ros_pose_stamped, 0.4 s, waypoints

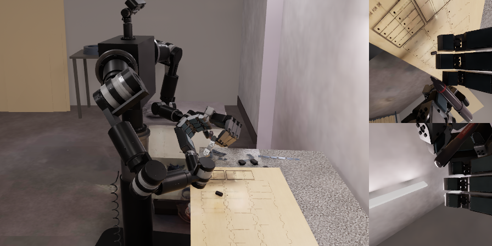R 370 -95 284, 87 23 44, 50 -47 -73, 32, tips -112 -67 129, -107 -110 130, -78 -121 130, -55 -140 122. L 365 -46 227, -42 -62 -66, 91 -26 -34, 8, tips -112 72 125, -95 95 122, -62 100 115, -41 120 109. Base. Camera 484 -1601 875, -15 93 -34, 99 16 0
right_pose: {position: {x: 0.3701, y: -0.0950, z: 0.2842}, orientation: {x: -0.498, y: 0.178, z: -0.699, w: 0.482}}
right_gripper: {position: 0.0320}
right_thumb: {thumb_x: -0.1121, thumb_y: -0.0671, thumb_z: 0.1292}
right_index: {index_x: -0.1074, index_y: -0.1097, index_z: 0.1297}
right_middle: {middle_x: -0.0776, middle_y: -0.1212, middle_z: 0.1297}
right_ring: {ring_x: -0.0548, ring_y: -0.1399, ring_z: 0.1225}
left_pose: {position: {x: 0.3649, y: -0.0459, z: 0.2268}, orientation: {x: 0.688, y: 0.600, z: -0.396, w: 0.102}}
left_gripper: {position: 0.0079}
left_thumb: {thumb_x: -0.1119, thumb_y: 0.0722, thumb_z: 0.1254}
left_index: {index_x: -0.0951, index_y: 0.0953, index_z: 0.1217}
left_middle: {middle_x: -0.0623, middle_y: 0.1004, middle_z: 0.1148}
left_ring: {ring_x: -0.0408, ring_y: 0.1195, ring_z: 0.1089}
base: {forward: 0.0000, left: 0.0000, turn_left: 0.000}

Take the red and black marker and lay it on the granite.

right_pose: {position: {x: 0.3629, y: -0.1032, z: 0.2779}, orientation: {x: -0.499, y: 0.178, z: -0.700, w: 0.480}}
right_gripper: {position: 0.0380}
right_thumb: {thumb_x: -0.1121, thumb_y: -0.0646, thumb_z: 0.1311}
right_index: {index_x: -0.1074, index_y: -0.1101, index_z: 0.1322}
right_middle: {middle_x: -0.0816, middle_y: -0.1265, middle_z: 0.1316}
right_ring: {ring_x: -0.0587, ring_y: -0.1455, ring_z: 0.1242}
left_gripper: {position: 0.0074}
left_thumb: {thumb_x: -0.1120, thumb_y: 0.0720, thumb_z: 0.1256}
left_index: {index_x: -0.0951, index_y: 0.0953, index_z: 0.1218}
left_middle: {middle_x: -0.0626, middle_y: 0.1009, middle_z: 0.1151}
left_ring: {ring_x: -0.0405, ring_y: 0.1189, ring_z: 0.1081}
